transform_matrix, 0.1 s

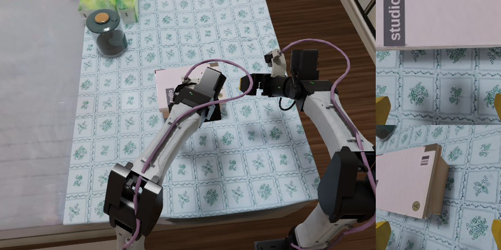R 484 -186 181, 61 47 -63, 22 -87 -43, 94. L 416 14 154, 46 5 -89, 6 -100 -2, 94. Camera 15 55 874, 45 -2 -89, -10 -99 -2
right matrix: 0.759 0.223 0.612 0.484 -0.124 -0.873 0.472 -0.186 0.640 -0.434 -0.635 0.181; gripper: 0.094
left matrix: 0.887 0.057 0.459 0.416 0.041 -0.998 0.046 0.014 0.460 -0.022 -0.888 0.154; gripper: 0.094

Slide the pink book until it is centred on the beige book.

done
